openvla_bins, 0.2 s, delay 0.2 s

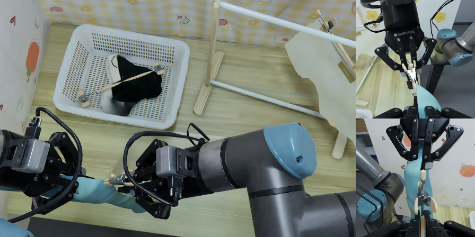R -87 115 759, -79 24 57, -3 -93 36, 8. L -147 107 724, 63 34 70, -17 94 -30, 6. Camera 1255, 0 -29 -96

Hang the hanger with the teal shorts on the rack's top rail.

128 128 128 128 128 128 0 128 128 128 128 128 128 115
